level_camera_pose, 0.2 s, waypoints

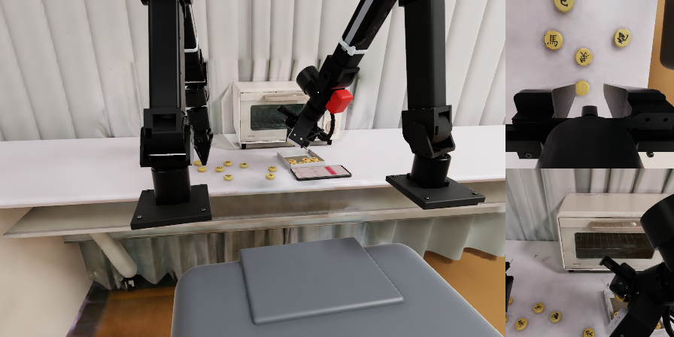R 119 281 855, -38 83 41, 84 49 -21, 24. L -135 311 778, 10 99 -8, 6 -9 -99, 39. Camera 352, 0 40 92, 100 0 0
R530570464462583541584549479024 L466578445510599492506491401039

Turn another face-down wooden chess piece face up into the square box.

R533576465483591538598513513014 L463581447500600500499500400040
